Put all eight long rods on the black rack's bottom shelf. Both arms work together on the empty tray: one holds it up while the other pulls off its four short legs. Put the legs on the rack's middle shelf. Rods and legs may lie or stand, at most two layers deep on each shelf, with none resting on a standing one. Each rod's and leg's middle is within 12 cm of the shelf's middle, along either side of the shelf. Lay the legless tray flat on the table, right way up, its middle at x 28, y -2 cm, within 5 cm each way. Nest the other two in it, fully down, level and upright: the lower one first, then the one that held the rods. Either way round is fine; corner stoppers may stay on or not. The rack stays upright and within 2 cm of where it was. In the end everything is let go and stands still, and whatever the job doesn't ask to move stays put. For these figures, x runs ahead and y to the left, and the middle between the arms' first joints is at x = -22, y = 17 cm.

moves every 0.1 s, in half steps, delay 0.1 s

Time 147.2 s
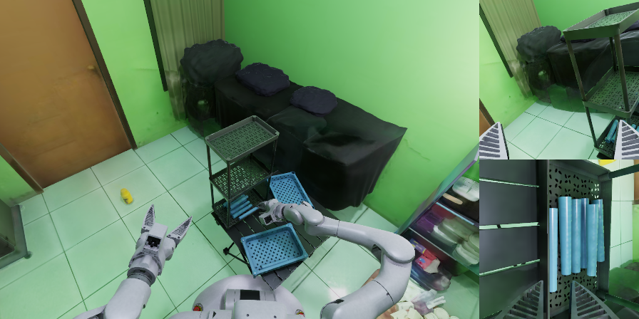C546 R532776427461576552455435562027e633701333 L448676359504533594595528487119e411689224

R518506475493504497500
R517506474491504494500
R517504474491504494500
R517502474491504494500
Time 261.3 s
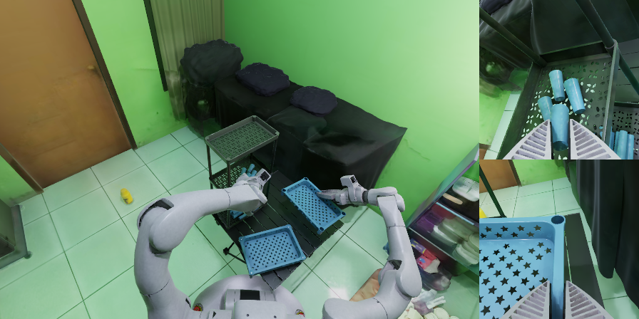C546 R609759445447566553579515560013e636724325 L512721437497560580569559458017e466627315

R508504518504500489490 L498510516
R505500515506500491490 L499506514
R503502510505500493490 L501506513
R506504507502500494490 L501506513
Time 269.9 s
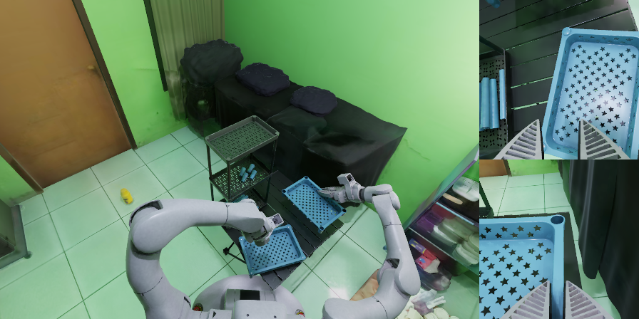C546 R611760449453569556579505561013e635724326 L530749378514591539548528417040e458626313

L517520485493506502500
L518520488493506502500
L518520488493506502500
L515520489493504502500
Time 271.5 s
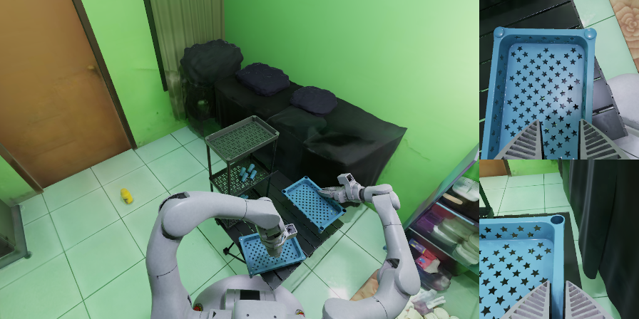C546 R611760449453569556579505561013e635724326 L545763366517597517536510407040e469634328

L518522492493504502500
L519522490493506502500
L517520490495506502500
L515518489496504500500
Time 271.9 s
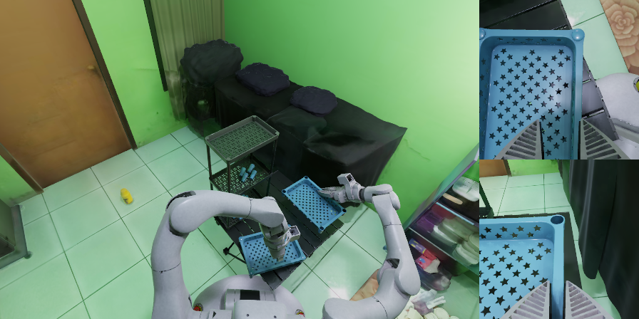C546 R611760449453569556579505561013e635724326 L549767364517598512534506406040e472637331

L509514493
L510512497497504501500
L514514497497504501500
L510516495496502500500e507518520
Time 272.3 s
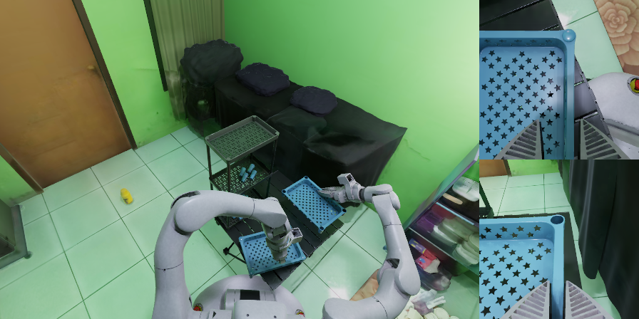C546 R611760449453569556579505561013e635724326 L551769362517598509532503405040e474639333

L509514495e503518519
L507514498497502501500
L506508500
L504510500
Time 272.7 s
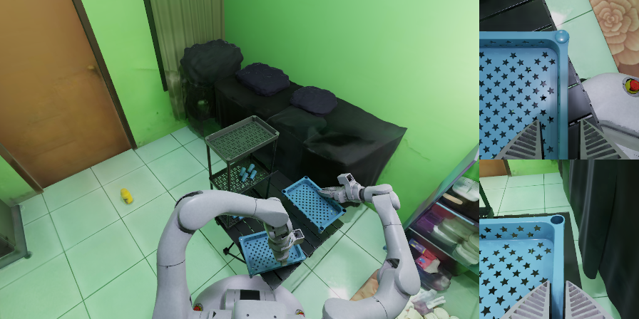C546 R611760449453569556579505561013e635724326 L553771361517598507531501405040e475642336

L504510500
L504512501500502500500
L503512503
L504512501
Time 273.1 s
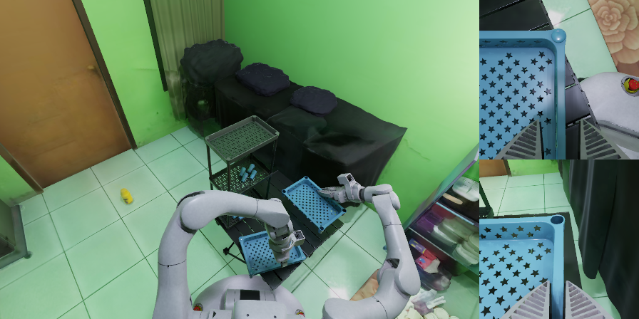C546 R611760449453569556579505561013e635724326 L553773360517598506531500405040e476643337

L506510502500502500500
L503510503
L501512503
L501512503
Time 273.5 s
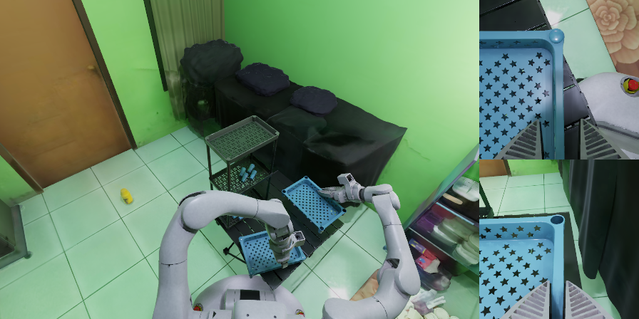C546 R611760449453569556579505561013e635724326 L554774360517598505530500405040e477644338

L500514504
L500514504
L500512504
L500510504
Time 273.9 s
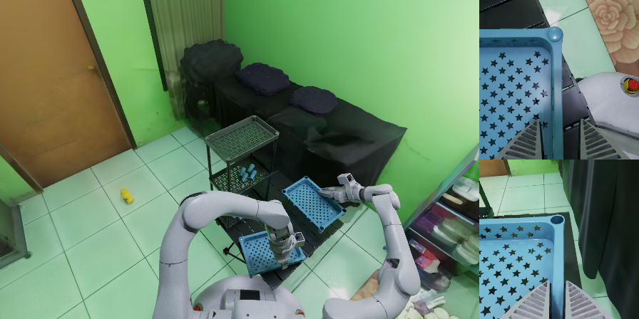C546 R611760449453569556579505561013e635724326 L554776360517598505530500405040e477644338

L500506506e496508509
L500504506e496508509
L499504504
L498502506
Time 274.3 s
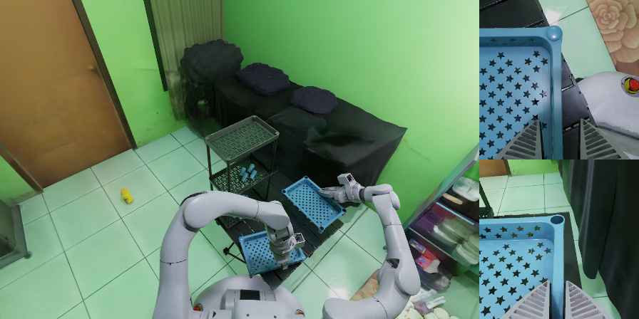C546 R611760449453569556579505561013e635724326 L554777360517598505530500405040e477645340

L500500506
L500500506
L499502504
L500502504
L500500506
L500500506
L500500506
L500500504
L500502504
L500502504
L500500504
L500510504
L500518506
L500524504
L501522503
L501520503
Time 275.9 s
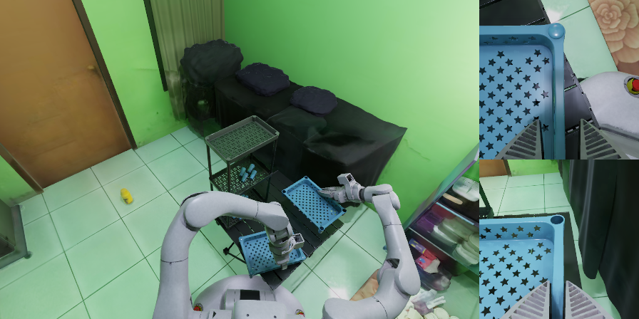C546 R611760449453569556579505561013e635724326 L554780360517598505530500405040e477647341

L500520504e499516514
L499518504e498516516
L500516500
L499512502
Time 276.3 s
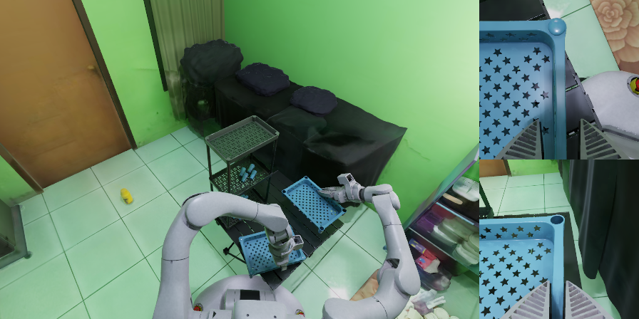C546 R611760449453569556579505561013e635724326 L554783360516598505530500405040e477649343

L501512503
L500512504
L500512504
L500514504
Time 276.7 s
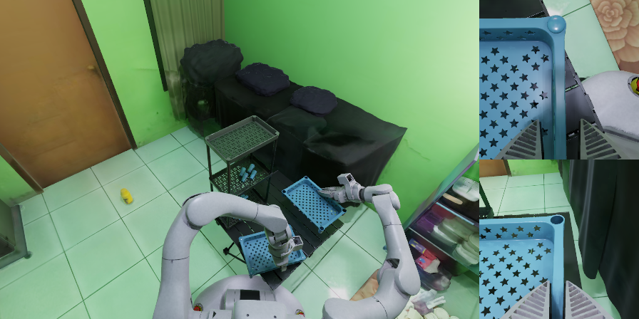C546 R611760449453569556579505561013e635724326 L554785360517598505530500405040e477650344

L500512504
L501510503
L501512503
L499514502
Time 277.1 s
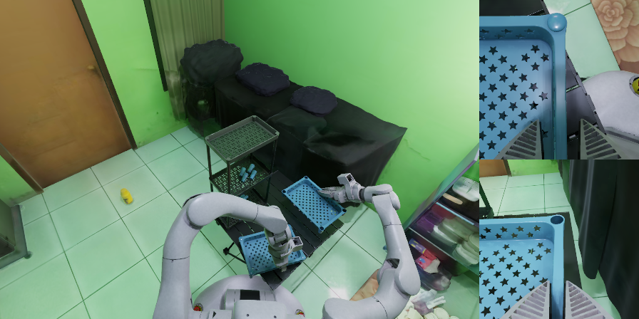C546 R611760449453569556579505561013e635724326 L554786361517598505530500405040e478651345

L499514502
L499512502
L499508502
L501506503
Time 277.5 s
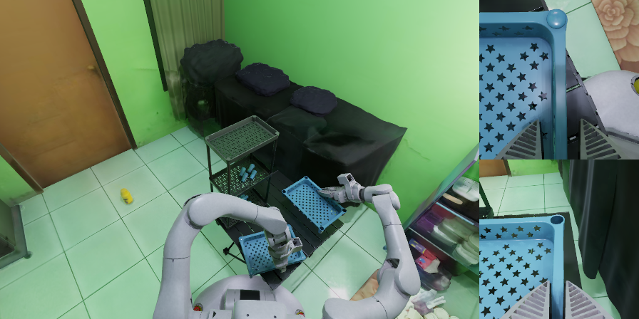C546 R611760449453569556579505561013e635724326 L554788360517598505530500405040e478652345

L500504504
L500504504500500500465
L500502504500500500465
L499502504500500500483
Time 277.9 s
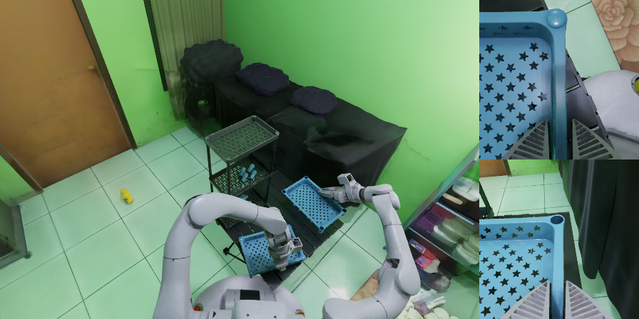C546 R611760449453569556579505561013e635724326 L554789361517598505530500405018e478652345

L497502501500500500492
L497502501500500500492
L500504500500500500492
L500504500
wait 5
L487500499500506500490
L477496499500510500490
L471496497500518500490
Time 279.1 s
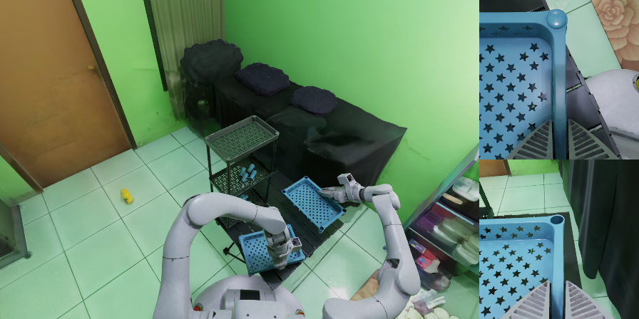C546 R611760449453569556579505561013e635724326 L552788361517598505527500404013e476653346

L469500496500524500490
R493506495 L467502496497526501490
R485514488500498500490 L468502494497526501490
R481522482 L467502491497526501490e454526525
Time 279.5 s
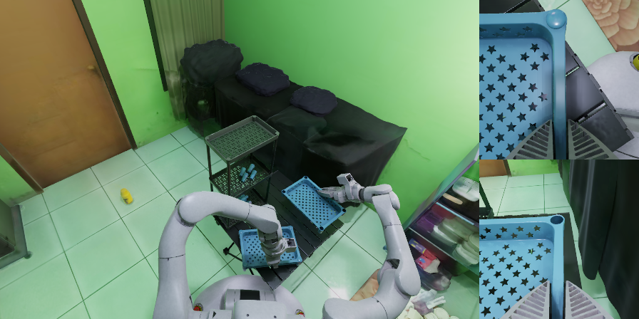C546 R610760449453568556579505561013e635724326 L548788362518598503511501401013e470654348

R483524483499498502490 L466502489497526501490e453526522
R483526483 L464506492497524501490
R482524484498498499490 L467504491497526501490
R481524484498496499490 L467502491497526501490
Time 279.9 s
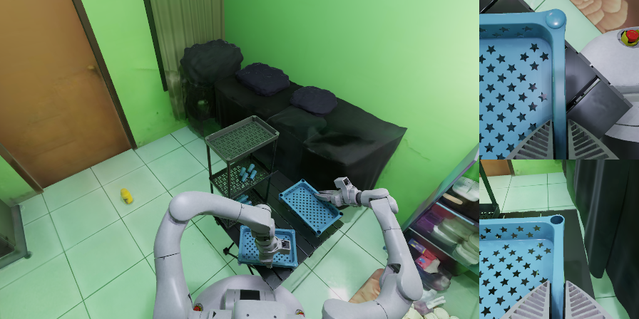C546 R606764445452569555578505562013e637726322 L541788362518598500489502401013e460657352

R481520484 L468502489497526501490
R482522484 L467502491497526501490
R481522484499498502490e498524488 L468502489496526500490
R481524482e495526490 L468502489496526500490
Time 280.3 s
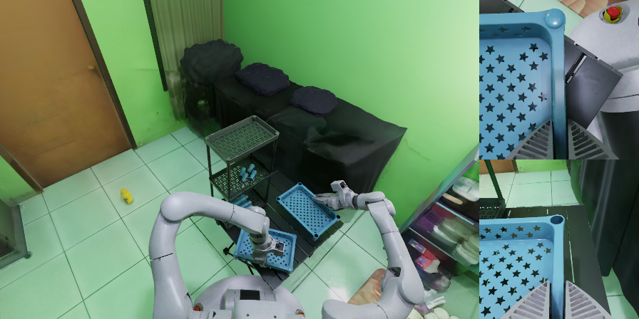C546 R603766443451568555578505563013e638728319 L535788362517599496470501405013e454658352

R476538478496496500490 L468500488498526499490
R478536479 L470500488498526499490
R479524483 L469500490498526499490
R481522484499498502490 L471498491497526501490
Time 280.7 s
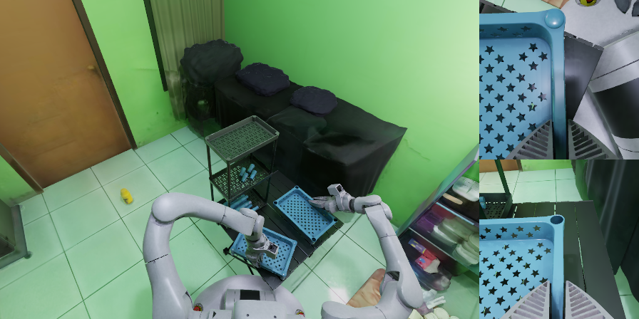C546 R599771440450569553577506564013e637731317 L530788361516599493455501411013e449658350

R481524482 L469498490497528501490
R481522484500496500490 L469500492498528499490e470504495
R481524484e495524491 L469500490498526499490e467508496
R480520486e492526493 L469500490497526501490
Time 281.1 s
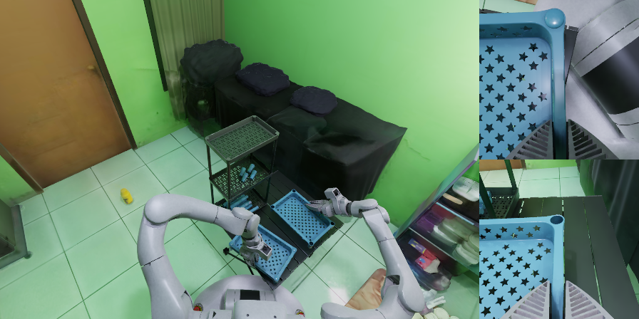C546 R596774438450568553576505565013e638733314 L524788361514599491439501421013e444657349

R475534477 L469500490497526501490
R479534481496498500490 L476500490497522501490
R481530484 L480500490498516499490
R480528486 L488500491498508499490
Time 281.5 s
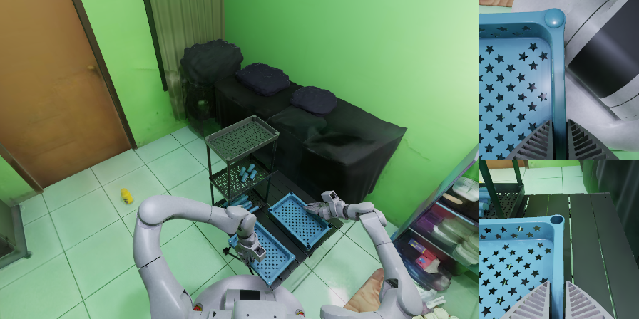C546 R592779435449569552575505566013e637737312 L519788361512599488426501433013e440657348

R480528486 L494500493
R480530486e488530491 L498500495
R479528487e488532491 L498502495
R475538482 L498502495
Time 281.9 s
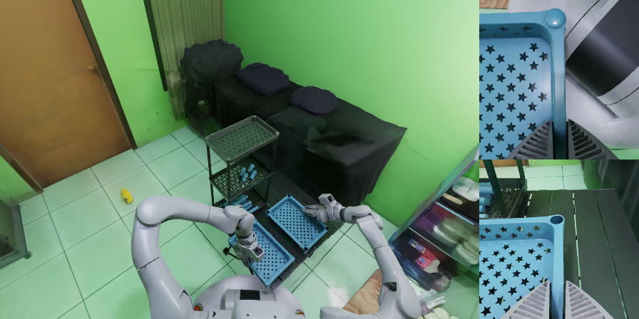C546 R589783433449569552575505566013e637740311 L518788360512598488426501433013e439658347

R482532486 L498500495
R485528490 L498500495
R485526490 L498502495
R490522494 L498502495
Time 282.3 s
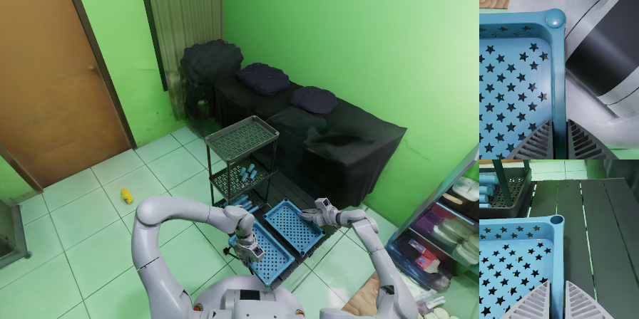C546 R587789431449569551575506566013e636743309 L518788360512598488426501433013e439658347

R493522497 L498500495
R496514500501498503529 L498500495
R498508499499500502529 L498502495
R499506497500500500522 L498502495
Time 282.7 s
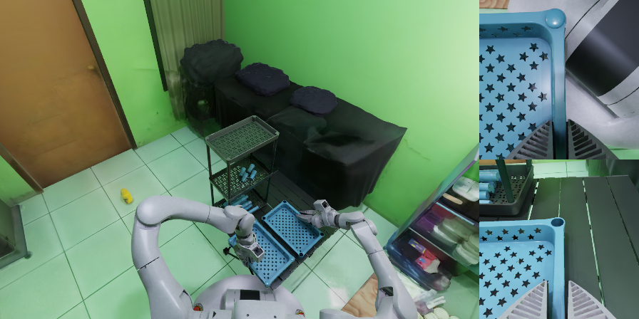C546 R586790431448568551574506567037e635744308 L518788360512598488426501433013e439658347

R499508497 L498500495
R499506497e495510502 L498500495
L498502495
R497506497 L498502495
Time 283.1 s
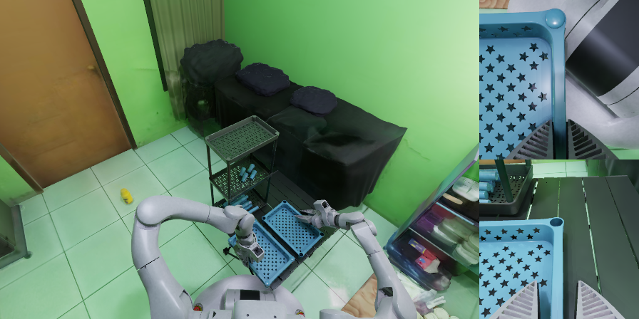C546 R586790431449568552574506566040e635745308 L518788360512598488426501433013e439658347

R500506496 L498500495
R500506496 L498500495
R499496497 L498502495
R501486498 L498502495
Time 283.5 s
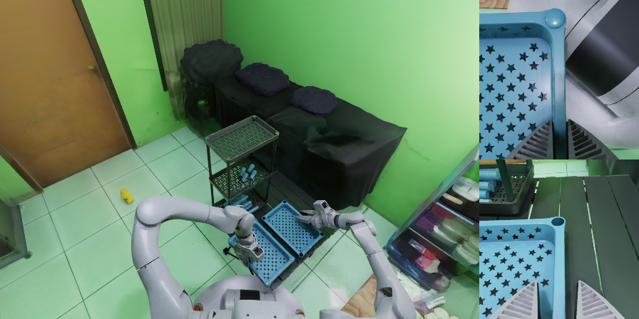C546 R586791431448568552574506567040e635745308 L518788360512598488426501433013e439658347

R500478500 L498500495
R500476500 L498500495
R500478500 L498502495
R500480500 L498502495
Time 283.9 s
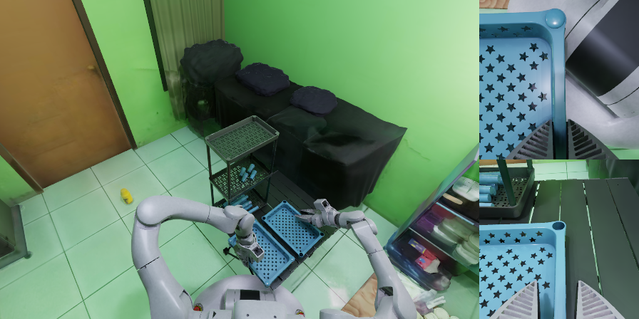C546 R586788431449569551574506567040e635744309 L518788360512598488426501433013e439658347

R498482499 L498500495
R498484499 L498500495
R500486500 L498502495
R500486500 L498502495
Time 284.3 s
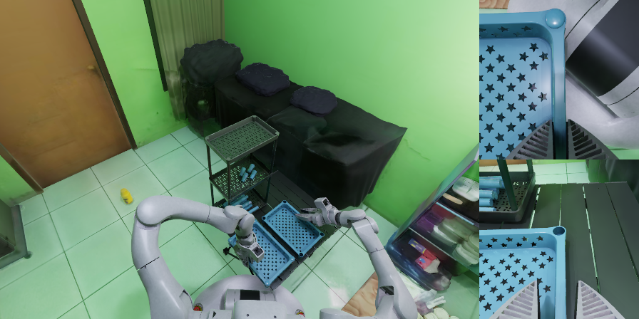C546 R586785431449569551574506567040e635743309 L518788360512598488426501433013e439658347

R498486499 L498500495
R498488499 L498500495
R500488500 L498502495
R501488498 L498502495
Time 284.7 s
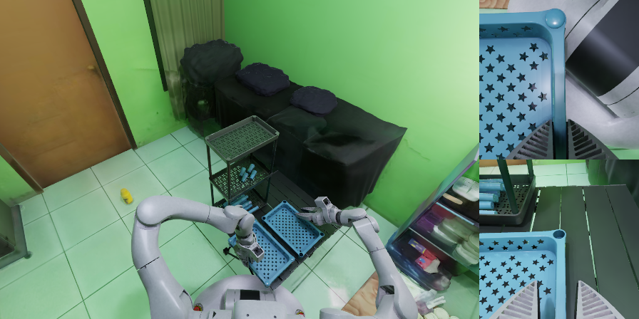C546 R586783431449569551574506567040e635743310 L518788360512598488426501433013e439658347

R499490497 L498500495
R498490499e495504507 L498500495
R498490499 L498502495
R498490499 L498502495
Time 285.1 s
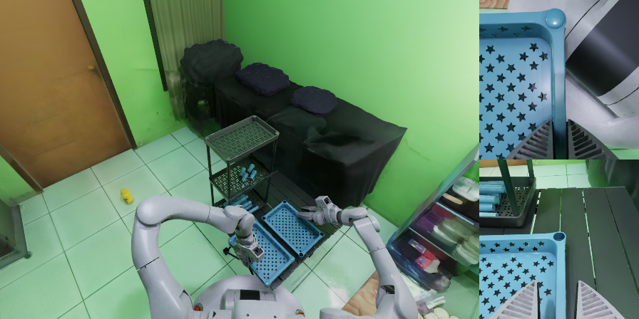C546 R586782430449569551574506567040e635743310 L518788360512598488426501433013e439658347

R500490500 L498500495
R500490500 L498500495
R500490500 L498502495
R500492500 L498502495
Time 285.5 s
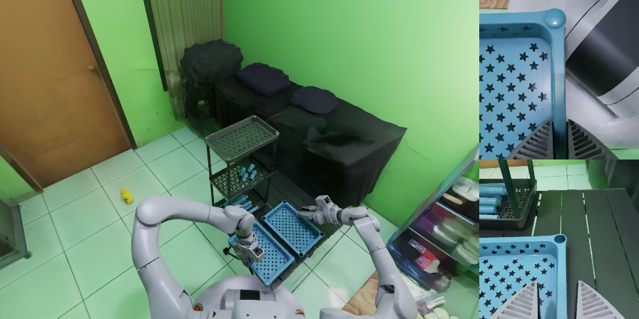C546 R586780430448569551574506567040e635742311 L518788360512598488426501433013e439658347

R500494500 L498500495
L498500495
L498502495
L498502495
L498500495
L498500495
L498502495
L498502495
L498500495
L498500495
L498502495
L498502495
L498500495
R490500492 L498494495
R482500486502500501500 L498486495
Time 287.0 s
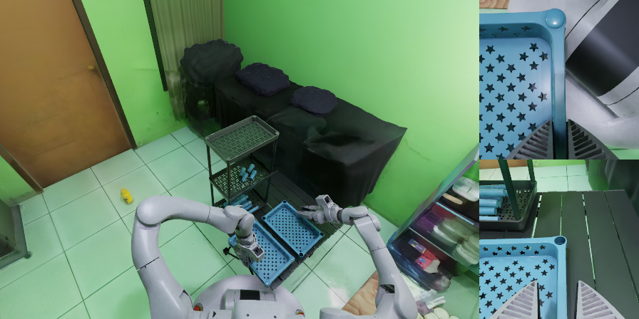C546 R585778430448568552574506567040e635743310 L518788360512599488425501433013e439657347

R478510480 L498482495
R475518475499500502500 L501476496
R475514475501500503500 L501470496
R475518475 L501466496
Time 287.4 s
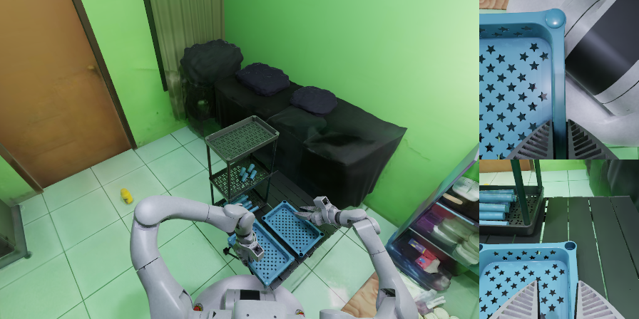C546 R581778428448567553574505567040e635744308 L517785360511599487425500434013e438656346

R475518475499500502500 L501468496
R476514478502500501500 L498470495
R476514478 L493472491
R475516477499500502500e503506475 L489474485
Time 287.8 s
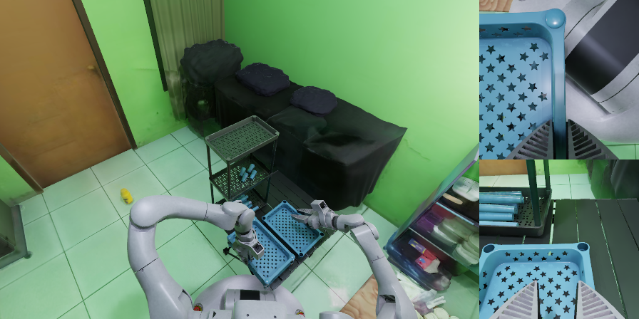C546 R577778424447565555574504567040e635747304 L517779360512599488425500433013e437653343

R476512478501500503500e506504474 L488476482
R480510479 L486478482
R476510478502500501500 L484480481
R474510479502500501500 L484480481
